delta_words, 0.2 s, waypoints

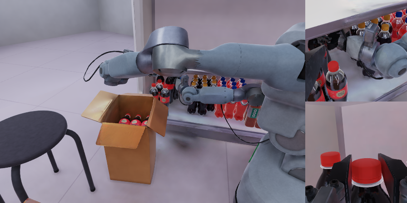R 126 517 1270, -33 -9 94, 94 -1 34, 28. L 33 356 922, 67 25 69, 72 1 -70, 83. Camera 769, 0 51 86, 100 0 0

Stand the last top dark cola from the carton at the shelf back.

R up 1 away 29 ccw 1 close 27 L right 0 tipaway 0 close 1
